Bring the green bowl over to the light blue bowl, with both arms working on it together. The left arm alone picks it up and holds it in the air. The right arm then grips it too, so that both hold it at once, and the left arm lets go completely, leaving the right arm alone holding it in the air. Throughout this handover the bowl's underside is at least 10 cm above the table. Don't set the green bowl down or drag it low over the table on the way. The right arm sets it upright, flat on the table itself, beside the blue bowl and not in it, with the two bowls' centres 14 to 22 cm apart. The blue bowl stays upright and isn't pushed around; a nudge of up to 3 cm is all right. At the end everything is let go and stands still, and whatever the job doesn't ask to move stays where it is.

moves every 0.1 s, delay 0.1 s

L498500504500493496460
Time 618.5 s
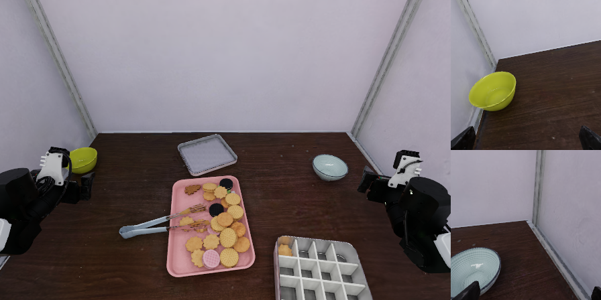C539 R609608360531511594595497469095 L391615367497523597598518498094

L497501508500485492460
L494501512500479488460
L494498516501475486485
L488492519503472486491
L486490519504470485500
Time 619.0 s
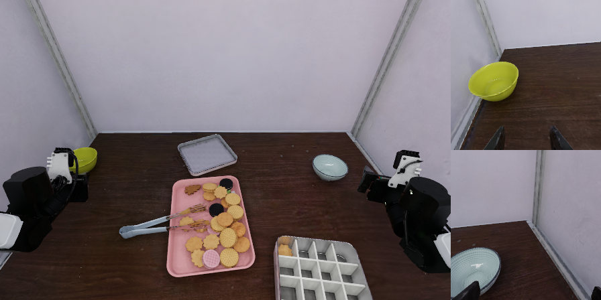C539 R609608360531511594595497469095 L392619369485527595599511513041

L486493516503469485500
L486495514502469485500
L486497513502469485500
L486499512501469485500
L487501510501469485500
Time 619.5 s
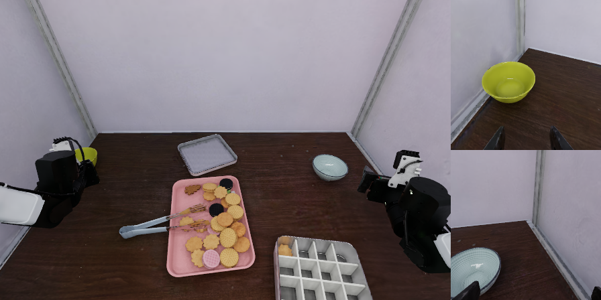C539 R609608360531511594595497469095 L389617376460530587590495543041

L488502509500470485500
L489503507500470485500
L488504506499470486500
L489506505499470486500
L490507503498470487500
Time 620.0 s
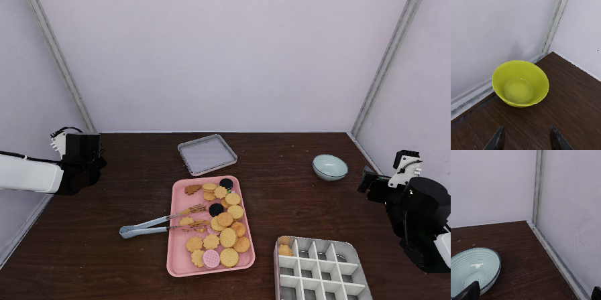C539 R609608360531511594595497469095 L386617382440538570569480570041

L490508501498470487500
L490508499497471488500
L490508497497471488500
L489508495497471489500
L487508493496470489500
